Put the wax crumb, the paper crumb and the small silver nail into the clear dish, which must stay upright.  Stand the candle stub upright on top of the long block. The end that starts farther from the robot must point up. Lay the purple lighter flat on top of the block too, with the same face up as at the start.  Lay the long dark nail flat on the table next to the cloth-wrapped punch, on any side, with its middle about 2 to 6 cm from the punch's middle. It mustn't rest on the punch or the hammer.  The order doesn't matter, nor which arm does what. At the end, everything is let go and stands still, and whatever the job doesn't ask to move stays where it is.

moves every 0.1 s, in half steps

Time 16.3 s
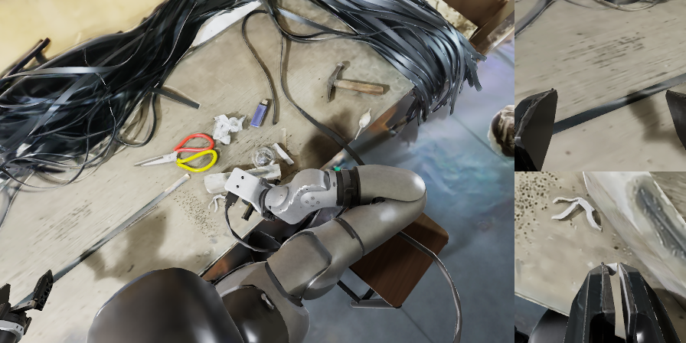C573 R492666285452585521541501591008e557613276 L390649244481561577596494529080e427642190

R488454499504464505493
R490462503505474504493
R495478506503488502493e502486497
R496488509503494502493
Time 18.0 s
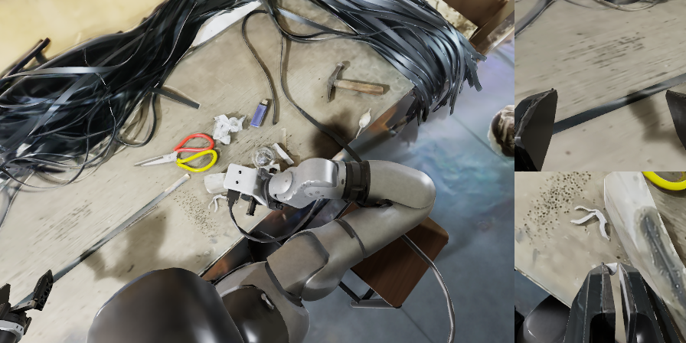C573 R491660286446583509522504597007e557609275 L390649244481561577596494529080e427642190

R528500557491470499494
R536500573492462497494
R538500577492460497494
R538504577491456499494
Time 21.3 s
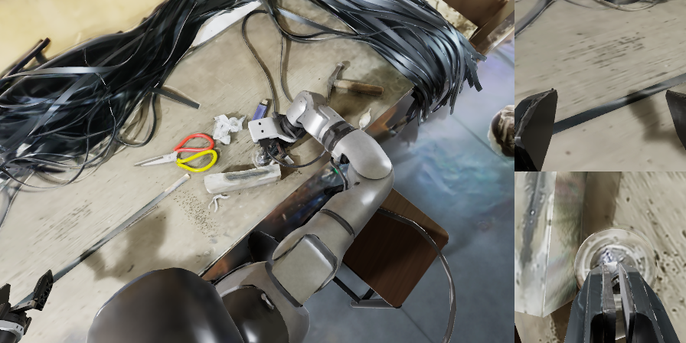C573 R504673310452582469472519594008e547618286 L390649244481561577596494529080e427642190

R500500500500500500510
R500502500500500500506
hold
hold
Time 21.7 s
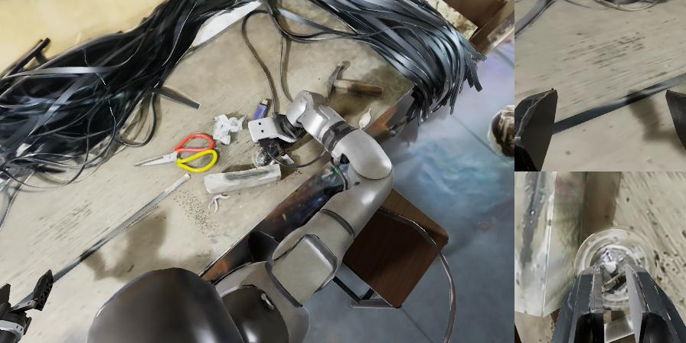C573 R504673310452582469472519594017e547618286 L390649244481561577596494529080e427642190

hold
R500484500
R500466500
R483446483502498501500
R467434467
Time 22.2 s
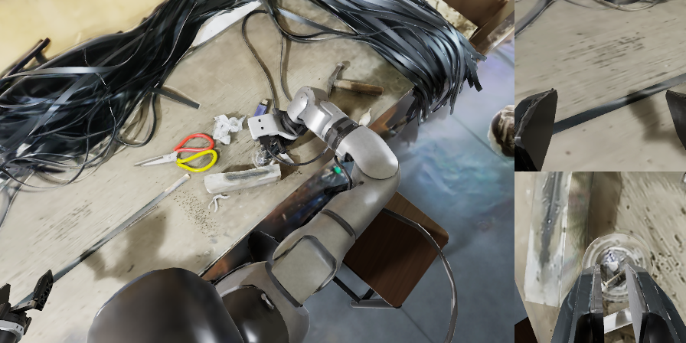C573 R503666310453583471472518594017e548613285 L390649244481561577596494529080e427642190

R449452448503496502512
R439472441505496504512
R437486434506494502506
R461492455
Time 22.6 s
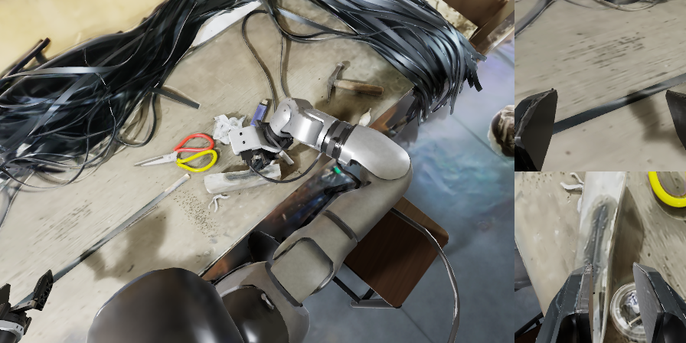C573 R494661300453584472469514594028e549607284 L390649244481561577596494529080e427642190

R465496453503498500500
R460498449504498501500
R452498433504496501500
R466502448
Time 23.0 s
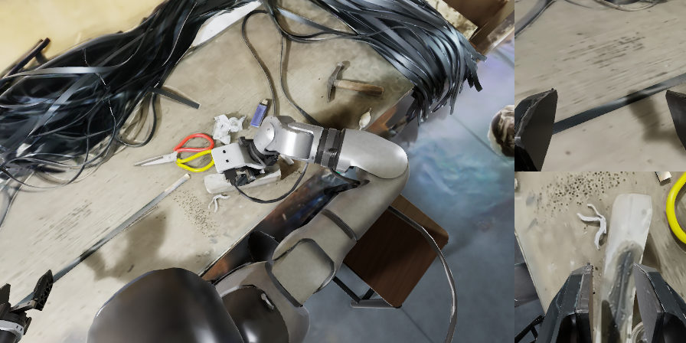C573 R486660292452584475467509594028e548608286 L390649244481561577596494529080e427642190

R475508442502498497500
R471510437504498498500
R466510421504496498500
R481512442502496494500
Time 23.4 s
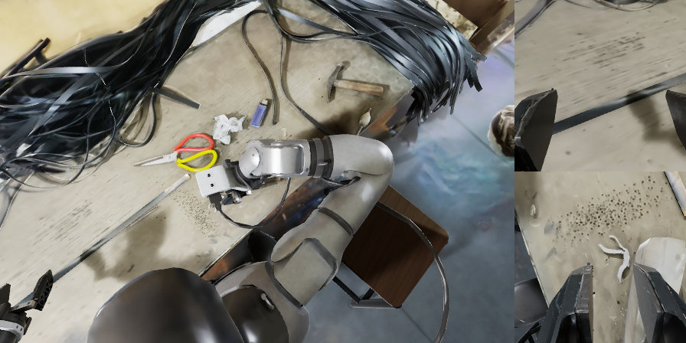C573 R479660281451584477465505594028e544613289 L390649244481561577596494529080e427642190

R489516440501496491500
R486520433503498492500
R481520417502496494500
R496520438500496493500
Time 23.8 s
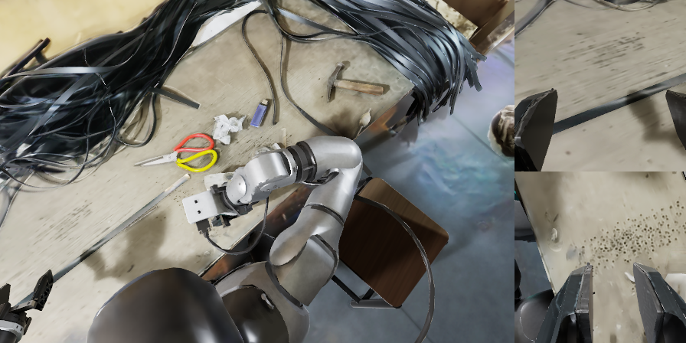C573 R474661271451585479465503594028e535621293 L390649244481561577596494529080e427642190

R501522441501496491500
R495520445502496494500
R493518438499494494500e451500516
R498518449499496494500e460496511
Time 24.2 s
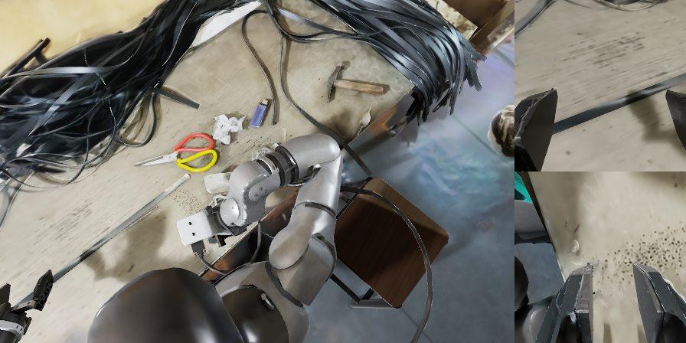C573 R472664263452586482463500593028e527623295 L390649244481561577596494529080e427642190

R498516454498496496500
R501514461496496495500
R501510468
R502510474
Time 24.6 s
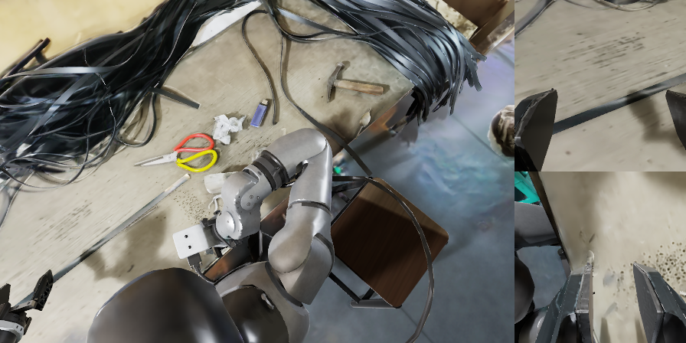C573 R471665258453586482463500593028e521620297 L390649244481561577596494529080e427642190

R504512474
R502510474
R499506474501496498500
R500506476
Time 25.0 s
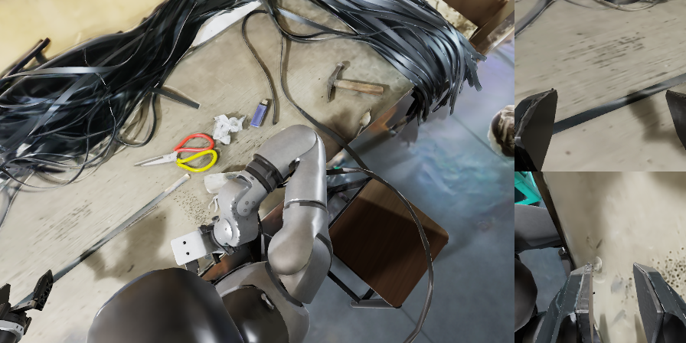C573 R469666256453587483463499593028e518619298 L390649244481561577596494529080e427642190

R507508480e484498501
R509508484495496496500
R505504489
R503500492
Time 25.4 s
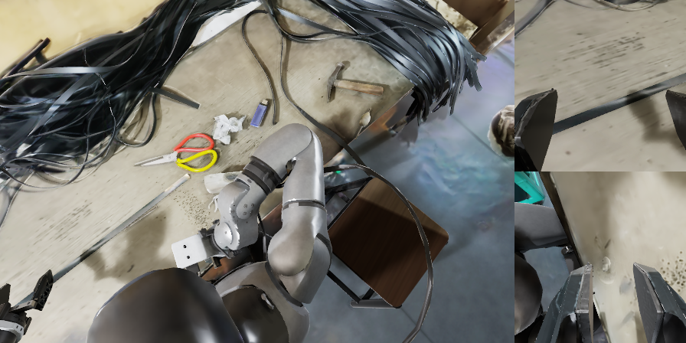C573 R470667254454587481463501593028e516618298 L390649244481561577596494529080e427642190

R504502495
R504502495
R501502496
hold
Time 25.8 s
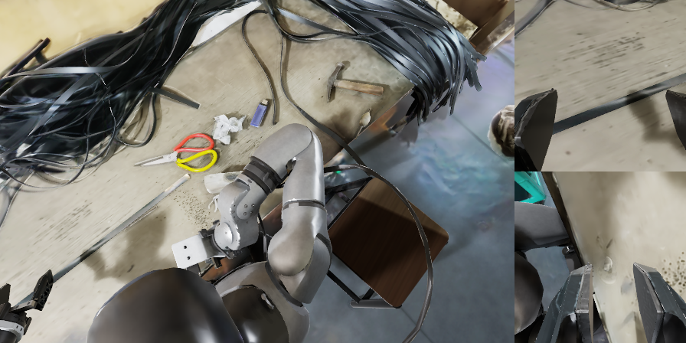C573 R471667254455587480462501592028e516618298 L390649244481561577596494529080e427642190

hold
hold
hold
R500510500500504500500
R500522500500508500500
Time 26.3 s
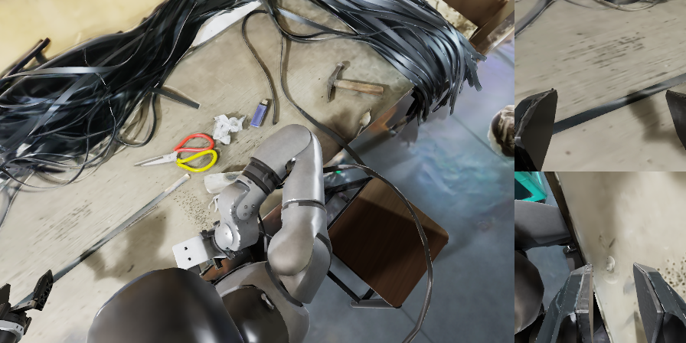C573 R471668253455587480462501592028e516619297 L390649244481561577596494529080e427642190

R499540502500512500500
R496550502502512501500
R496544505502508501500
R496532505
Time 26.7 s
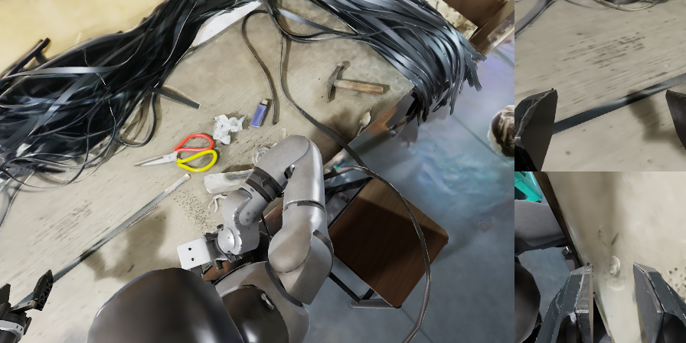C573 R471675253454587483467501594028e518626296 L390649244481561577596494529080e427642190

R498518503
R499510502
R500504500
hold
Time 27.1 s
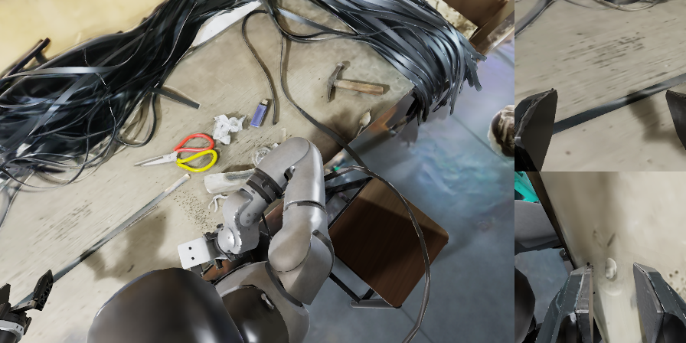C573 R470677253453587483467501594028e518627295 L390649244481561577596494529080e427642190

R503502500500502500472
R503504500501502498472
R504504498500500497487
R504502498500500497494
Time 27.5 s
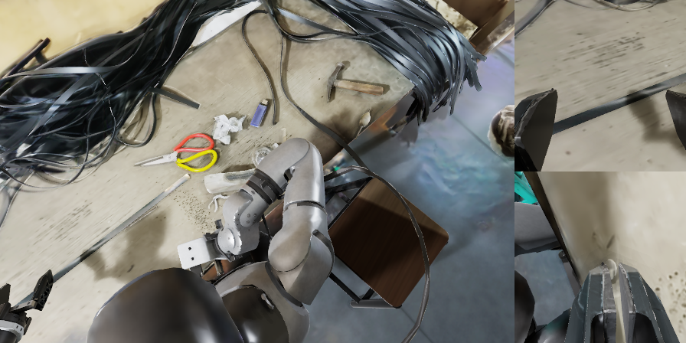C573 R470677253453587484467500595007e518627295 L390649244481561577596494529080e427642190

R504502501501500498494
R504502501501500498494
R503482500
R503460500
R501442496
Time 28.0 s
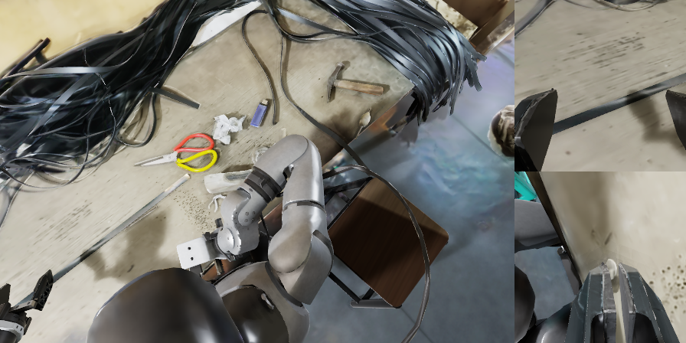C573 R470674254454588485467499594007e517624296 L390649244481561577596494529080e427642190

R498436496
R499456494
R504482491494502498494
R507500487491502496494
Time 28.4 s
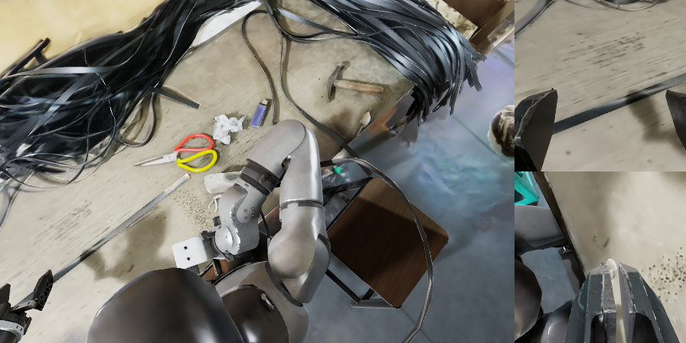C573 R471667254454588484467499594007e514615298 L390649244481561577596494529080e427642190

R500496497
R497496498
R496496499
R497496498
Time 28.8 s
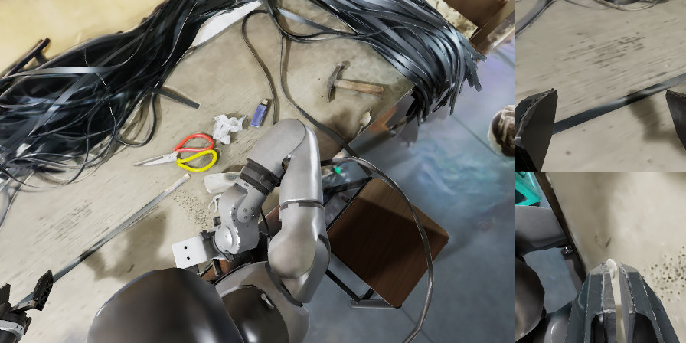C573 R470667254454587484468500595007e514614298 L390649244481561577596494529080e427642190

hold
Re506508499
Re506510499
Re506510499
Re506510499
R506494522502500497494
